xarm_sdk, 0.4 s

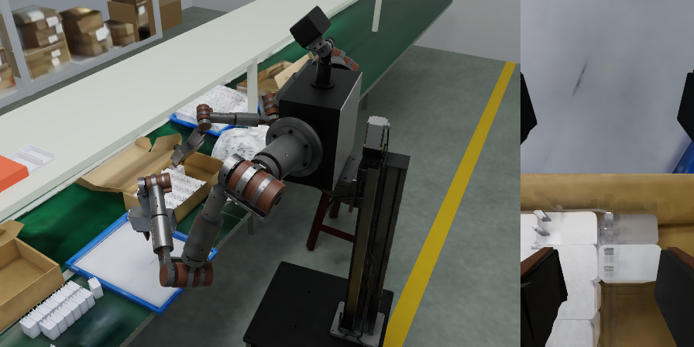R 752 -222 116, 57 -10 -82, -18 -98 0, 44. L 559 259 136, 7 -25 -97, -96 -27 0, 70. Base. Camera -245 1326 1286, 30 -77 -56, -93 -37 0
right.set_servo_cartesian([751.6, -221.9, 115.6, -179.9, -35.3, -10.5])
right.set_gripper_position(520)
left.set_servo_cartesian([559.4, 259.4, 135.6, -179.8, -15.0, -74.2])
left.set_gripper_position(822)
base.move(0.0, 0.0, 0.0)

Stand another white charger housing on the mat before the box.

right.set_servo_cartesian([766.8, -227.8, 92.3, -180.2, -35.5, -10.4])
right.set_gripper_position(315)
left.set_servo_cartesian([559.4, 259.6, 135.4, -179.8, -15.0, -74.1])
left.set_gripper_position(820)
